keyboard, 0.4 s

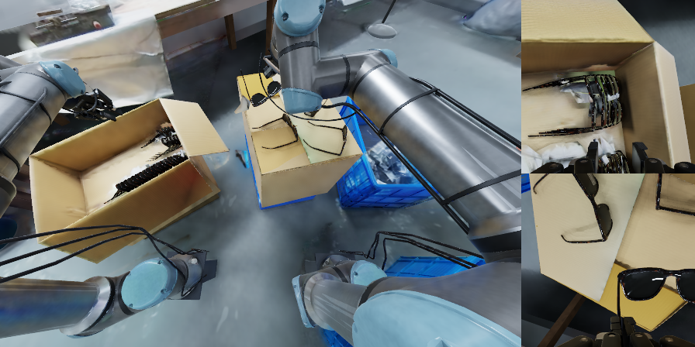R 60 326 562, -1 71 70, -81 41 -42, 6. L -565 456 488, 32 89 33, 83 -43 34, 35. Camera 1108, 0 89 45, 100 0 0

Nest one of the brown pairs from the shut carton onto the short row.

R> d10 r4 s75 i12 q8 l11 x6 L> x1
